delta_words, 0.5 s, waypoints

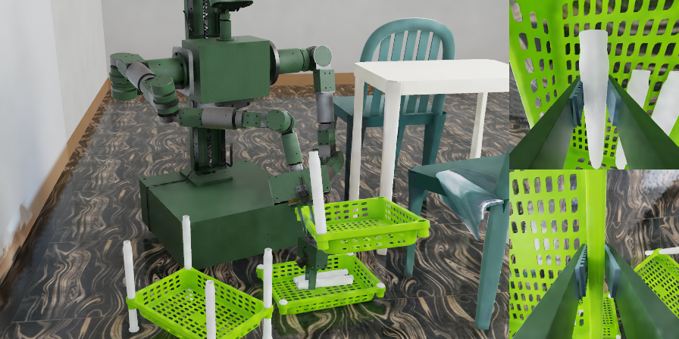R 142 669 1393, 21 89 -41, -98 18 -11, 17. L 189 1055 1748, -5 98 -20, -32 18 93, 23. Camera 1111, 0 34 94, 100 0 0

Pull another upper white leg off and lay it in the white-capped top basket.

R right 3 up 4 away 2 ccw 1 close 17 L right 25 down 25 away 19 tipaway 2 cw 1 tipright 6 close 22
